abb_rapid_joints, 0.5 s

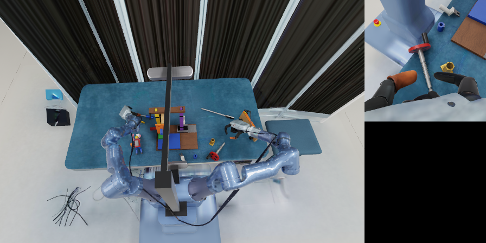R joints 11 -56 39 -66 15 -58 -90, 314 -330 180, -38 55 -75, 84 55 -3, 25, tips 3 102 110, -8 124 134, -13 79 74, -29 85 66, -47 88 59. L joints -68 -95 -14 -47 149 -45 206, 585 286 65, 41 -61 -68, 69 69 -21, 92, tips 2 79 133, 12 162 133, 23 76 91, 36 82 75, 55 87 71. Camera -157 -29 1265, 47 -2 -88, -5 -100 -1
T_ROB_R: MoveAbsJ [11.1,-56.2,39.3,-66.4,14.7,-58.3,-89.9], vmax, fine, tool0;
T_ROB_R: g_MoveTo 24.7;
T_ROB_R: Set_thumb [3.0,101.8,109.5];
T_ROB_R: Set_index [-8.3,123.8,134.1];
T_ROB_R: Set_middle [-12.8,78.6,73.8];
T_ROB_R: Set_ring [-28.9,84.6,65.9];
T_ROB_R: Set_little [-46.6,87.6,58.9];
T_ROB_L: MoveAbsJ [-67.5,-95.3,-13.5,-47.0,149.0,-44.7,206.4], vmax, fine, tool0;
T_ROB_L: g_MoveTo 91.9;
T_ROB_L: Set_thumb [1.8,79.4,133.1];
T_ROB_L: Set_index [11.7,162.5,133.4];
T_ROB_L: Set_middle [22.8,75.7,91.4];
T_ROB_L: Set_ring [36.4,81.6,75.5];
T_ROB_L: Set_little [54.8,87.4,71.4];

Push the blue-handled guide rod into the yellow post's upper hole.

T_ROB_R: g_MoveTo 30.4;
T_ROB_R: Set_thumb [3.0,101.9,109.3];
T_ROB_R: Set_index [-8.3,123.4,134.0];
T_ROB_R: Set_ring [-28.9,84.6,65.8];
T_ROB_R: Set_little [-46.6,87.6,58.8];
T_ROB_L: MoveAbsJ [-68.0,-99.6,-13.4,-38.3,146.2,-40.8,210.7], vmax, fine, tool0;
T_ROB_L: g_MoveTo 99.1;
T_ROB_L: Set_thumb [1.7,80.0,132.8];
T_ROB_L: Set_index [11.8,161.8,133.6];
